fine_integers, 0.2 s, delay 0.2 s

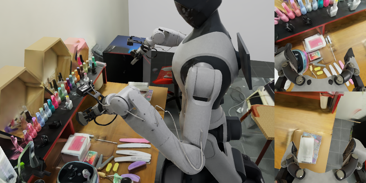R 428 -275 240, 70 19 -69, 24 -97 -1, 121. L 457 336 292, 79 -23 -57, -30 -95 -3, 121. Camera 88 950 890, 19 -79 -58, -97 -23 0
42806,-27490,23974,-27709,-3366,-11875,12060,45718,33586,29150,26515,-4284,13938,12060

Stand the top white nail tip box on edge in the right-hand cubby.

40411,-28734,23152,-28429,-3837,-9869,12060,45718,33586,29150,26515,-4284,13938,12060
